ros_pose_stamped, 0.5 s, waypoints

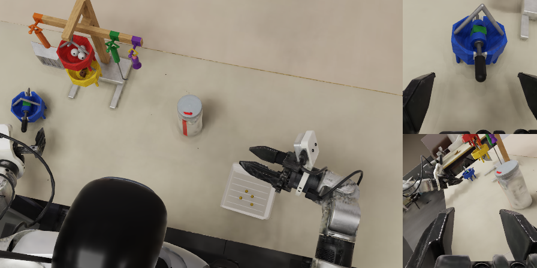R 258 -139 152, 20 98 -10, 82 -22 -54, 44. L 236 334 48, 83 22 -51, 26 -97 0, 80. Camera -22 -115 992, 34 8 -94, 24 -97 0
right_pose: {position: {x: 0.2580, y: -0.1386, z: 0.1515}, orientation: {x: -0.682, y: -0.290, z: -0.380, w: 0.554}}
right_gripper: {position: 0.0440}
left_pose: {position: {x: 0.2362, y: 0.3341, z: 0.0477}, orientation: {x: -0.861, y: -0.113, z: -0.491, w: 0.062}}
left_gripper: {position: 0.0797}

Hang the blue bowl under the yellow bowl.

right_pose: {position: {x: 0.2581, y: -0.1383, z: 0.1516}, orientation: {x: -0.682, y: -0.290, z: -0.380, w: 0.554}}
right_gripper: {position: 0.0446}
left_pose: {position: {x: 0.2380, y: 0.3334, z: 0.0510}, orientation: {x: -0.860, y: -0.110, z: -0.495, w: 0.060}}
left_gripper: {position: 0.0818}
